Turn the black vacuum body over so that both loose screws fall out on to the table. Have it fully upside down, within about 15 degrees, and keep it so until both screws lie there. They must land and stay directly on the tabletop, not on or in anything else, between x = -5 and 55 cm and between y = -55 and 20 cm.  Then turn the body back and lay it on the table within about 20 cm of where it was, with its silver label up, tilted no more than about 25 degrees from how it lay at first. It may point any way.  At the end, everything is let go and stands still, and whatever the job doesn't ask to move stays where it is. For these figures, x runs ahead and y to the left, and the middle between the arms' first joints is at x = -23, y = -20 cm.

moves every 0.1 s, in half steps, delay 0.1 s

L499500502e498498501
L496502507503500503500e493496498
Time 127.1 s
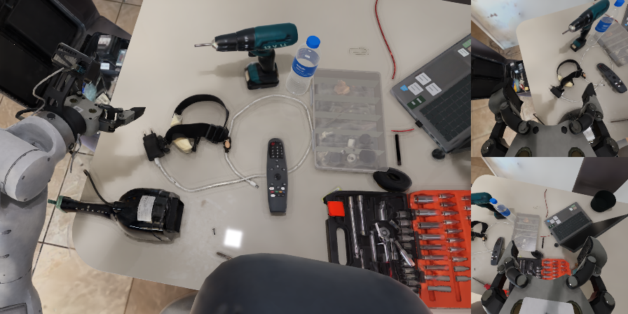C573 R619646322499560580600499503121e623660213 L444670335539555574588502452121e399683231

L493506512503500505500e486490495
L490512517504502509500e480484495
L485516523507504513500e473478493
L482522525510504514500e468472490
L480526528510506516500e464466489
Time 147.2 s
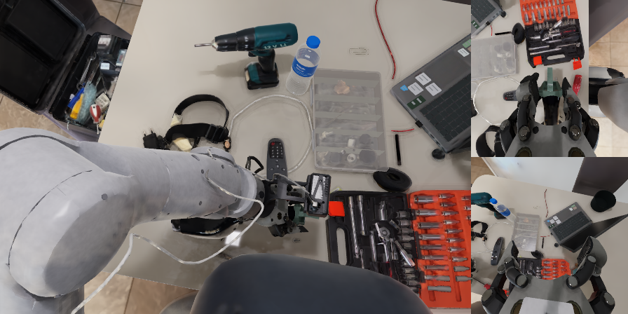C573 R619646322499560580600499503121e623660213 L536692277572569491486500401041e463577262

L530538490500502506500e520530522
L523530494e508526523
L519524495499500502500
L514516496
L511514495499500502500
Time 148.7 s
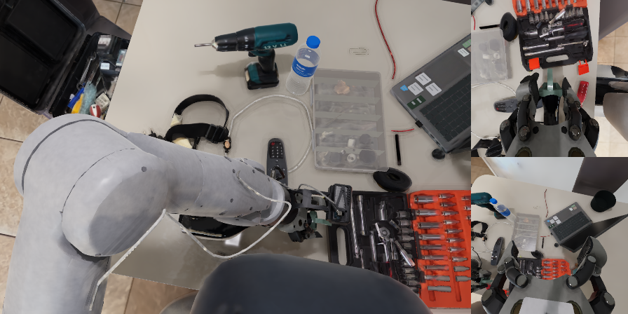C573 R619646322499560580600499503121e623660213 L545704275566574491486500401041e467586269

hold
L490482501499500496500
L480466501500500494500
L456440507499500490500
L439420510499500488500
L424418516499498488500
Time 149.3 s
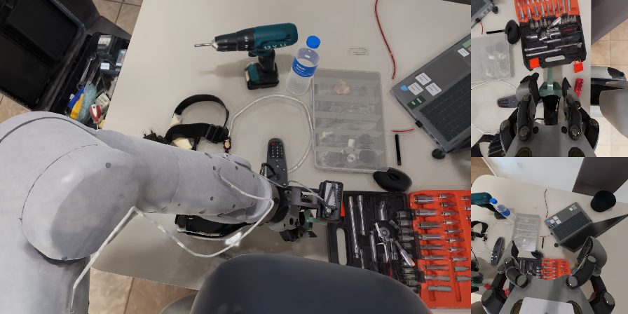C573 R619646322499560580600499503121e623660213 L539695275570570489485499401041e459581267

L418422518501498487500
L410432520501496489500
L406438519500496492500
L415454516498498494500
L425466514500498494500
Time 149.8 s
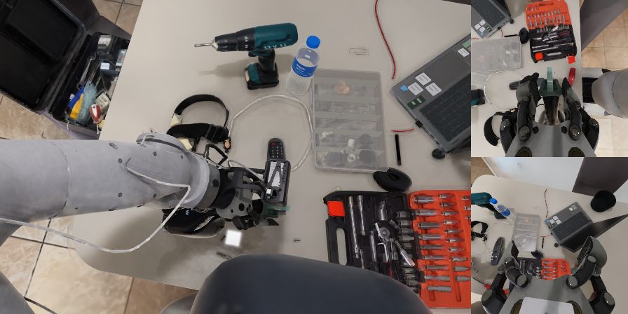C573 R619646322499560580600499503121e623660213 L518677279577563488485499401041e437571259

L431472512
L457484509
L455492510499498498500e455504485
L438492508e440510483
L425490514499498496500
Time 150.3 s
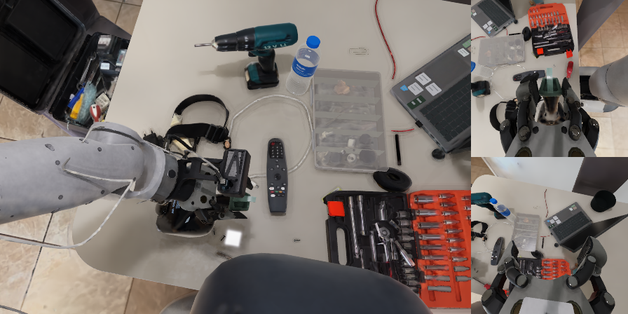C573 R619646322499560580600499503121e623660213 L504671281579560488485500401041e423570253

L451496511
L451502511
L436504509500500500500
L423504512499498498500
L449506509
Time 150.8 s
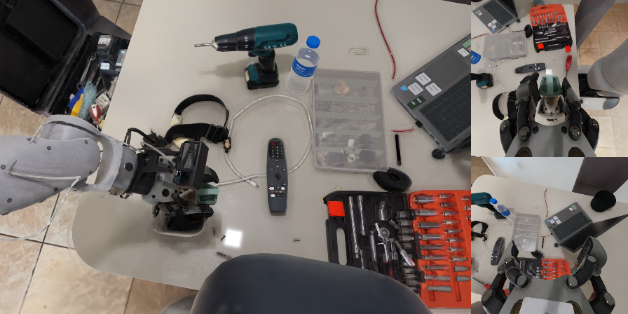C573 R619646322499560580600499503121e623660213 L489669283581557488485500401041e411573248

L449506509
L434504507500500500500
L421504513
L449506511
L451508511e492504494
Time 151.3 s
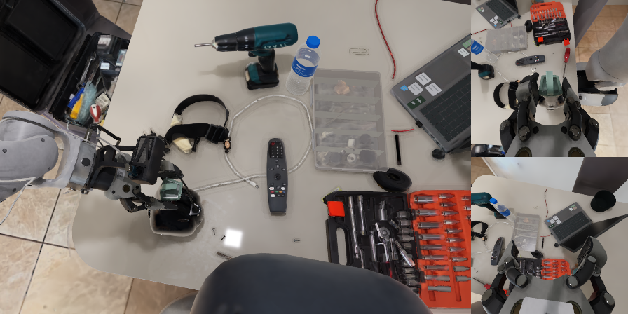C573 R619646322499560580600499503121e623660213 L475669285582555487485500401041e402576243

L436512509e488506493
L423514514
L451510509
L451506509
L434506509501498504500e504496499
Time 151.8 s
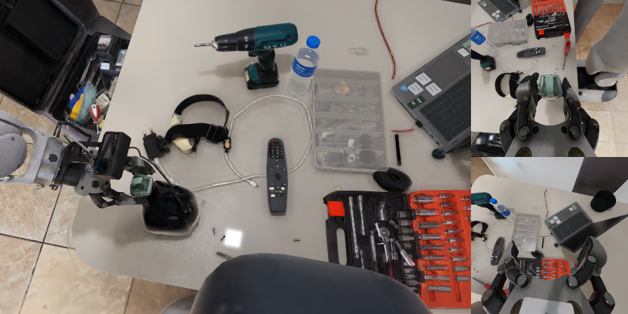C573 R619646322499560580600499503121e623660213 L461670287582555488485500401041e398578241

L423508512502498506500e509492502
L450508507500498506500
L451508509500498508500
L436510509501500510500
L423510512503500510500e509498510
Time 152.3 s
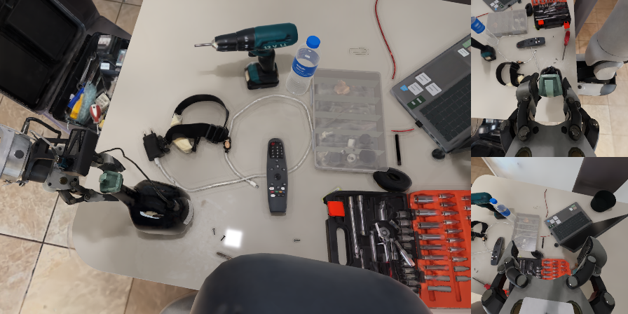C573 R619646322499560580600499503121e623660213 L447671288580559488486500401041e399578241

L453506508e516494514
L451514509500498508500
L438522508501498510500
L426528509502498514500
L453520504500500508500
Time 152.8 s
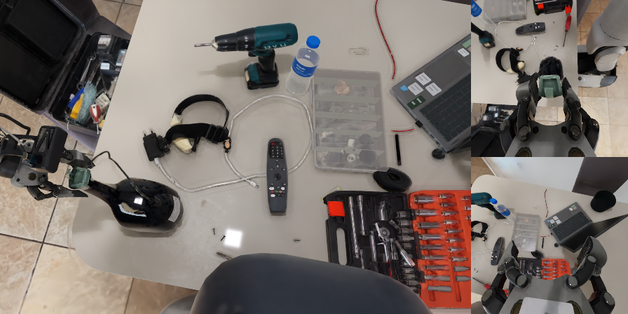C573 R619646322499560580600499503121e623660213 L432674291576564490486500401041e399578243

L454522506500500508500
L442530507501500512500
L430536508502500516500
L453524502501500510500
L455530502501500510500
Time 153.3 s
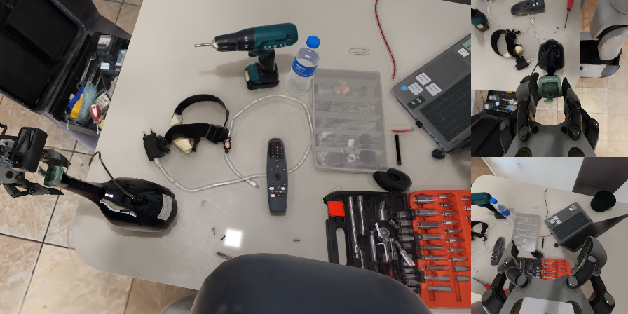C573 R619646322499560580600499503121e623660213 L419680293570571491486501401041e397582246

L445540504501500512500
L433546505500498515500
L458532499498500509500
L460536498500500508500
L451546503501500510500
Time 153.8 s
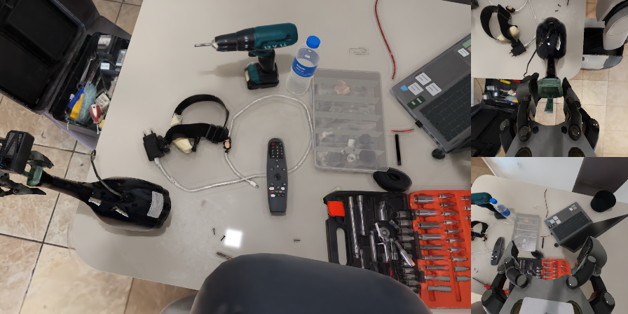C573 R619646322499560580600499503121e623660213 L407687295564576492486501401041e394586248

L443556503499500513500
L465536499500500506500
L469540500500500506500
L461552502500500508500
L455562502501500510500
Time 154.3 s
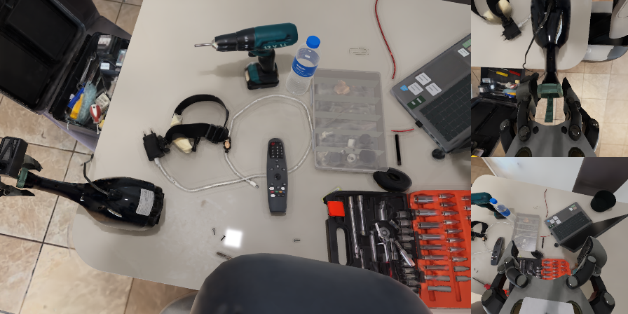C573 R619646322499560580600499503121e623660213 L396697296558581493487501401041e391593251

L471540499500500506500
L475542500500500506500
L471556501501500510500
L465568499501500510500
L481542499e485534500
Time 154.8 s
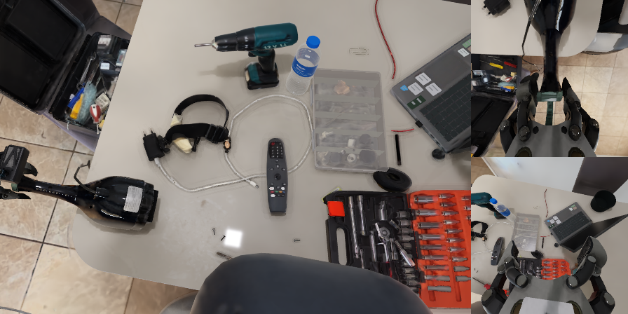C573 R619646322499560580600499503121e623660213 L388710297551586493487500401041e388602254

L499546496500500506500
L512562499501500510500
L521574492500500508500
L516546492
L519538493499502502500
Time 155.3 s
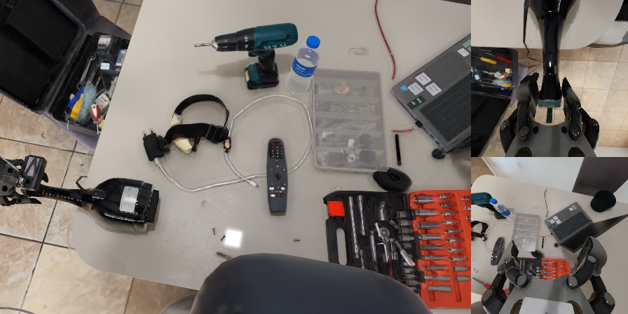C573 R619646322499560580600499503121e623660213 L388724297545589494487500401041e385609255

L524544496500502506500
L527544493501500504500
L523536492501500502500
L517530493
L515520494499500502500
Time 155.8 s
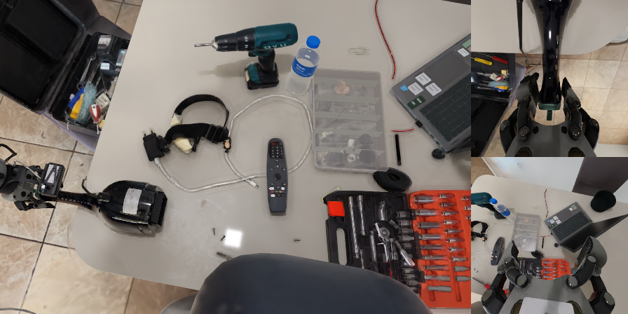C573 R619646322499560580600499503121e623660213 L392734297541591495487500401041e385613256

L511518495
L510516497
L508514498501502502500
L506514498
L508512498
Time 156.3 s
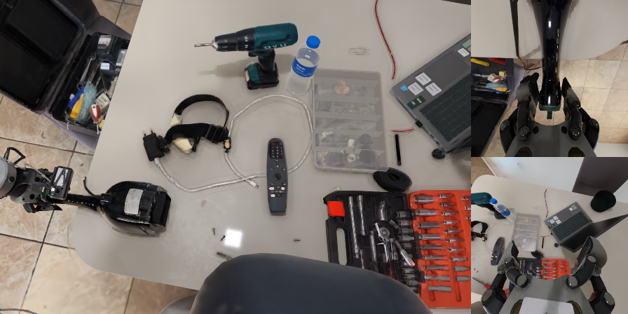C573 R619646322499560580600499503121e623660213 L394738296539592494486500401041e385615257

L508512498501500502500
L508512498
L508506498
L506502498
hold
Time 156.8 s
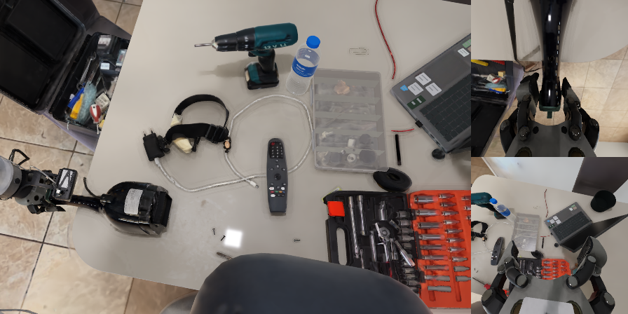C573 R619646322499560580600499503121e623660213 L395740296538592495487500401041e386616258

hold
hold
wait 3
L500500500500500500519
L500500500500500500519
L498500501500500500513
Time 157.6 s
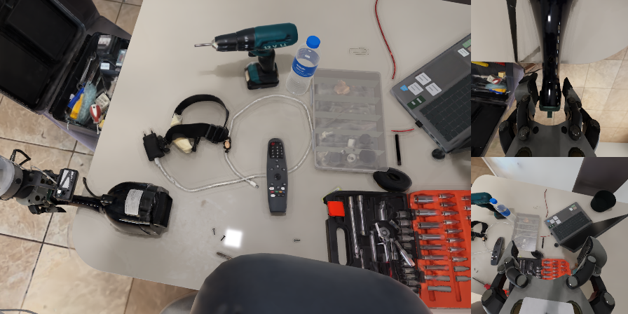C573 R619646322499560580600499503121e623660213 L395740296538592495486500401051e386616258

hold
hold
hold
hold
L490478501501500502519
L482456501500500500519
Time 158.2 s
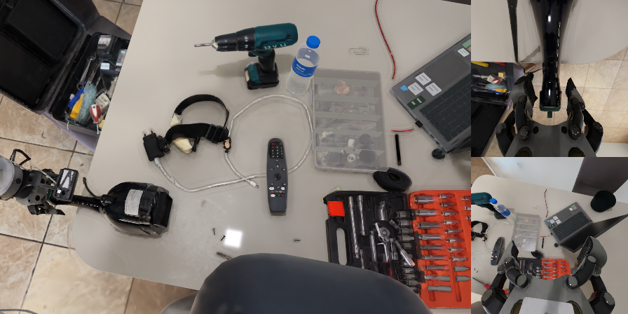C573 R619646322499560580600499503121e623660213 L395739296538592494486500401062e386614257

L473420507500500500526
L465396507500500500517
L461388510502500501510
L461392508
L476436504
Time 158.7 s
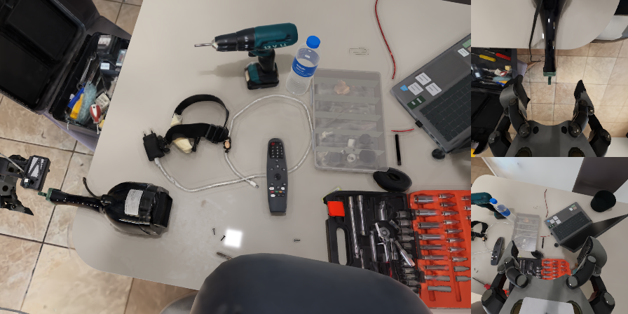C573 R619646322499560580600499503121e623660213 L387717297538592494486499401092e387602253

L490480503
hold
hold
hold
hold
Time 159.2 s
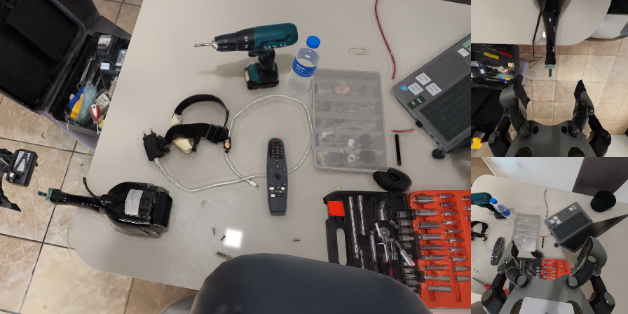C573 R619646322499560580600499503121e623660213 L385712298538593495486500401093e388598252

hold
hold
hold
hold
hold
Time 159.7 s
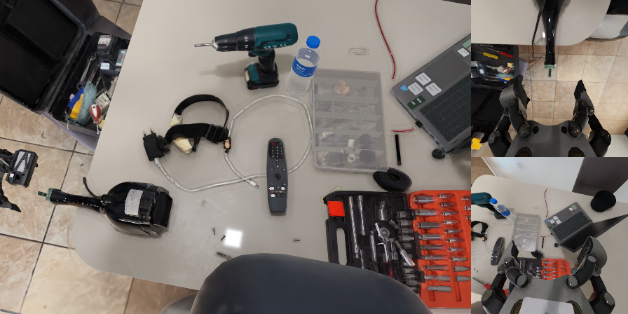C573 R619646322499560580600499503121e623660213 L385712297538592494486500401093e388598251

hold
hold
hold
hold
hold
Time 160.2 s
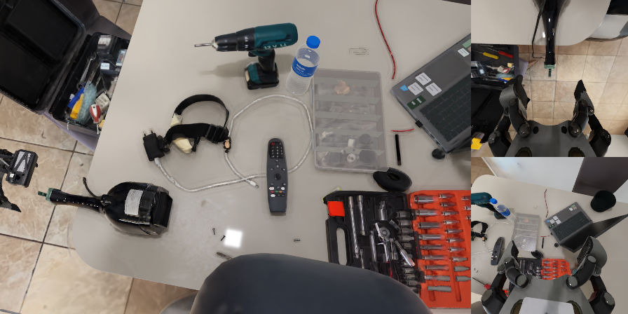C573 R619646322499560580600499503121e623660213 L385712297538592494486500401093e388598251

done
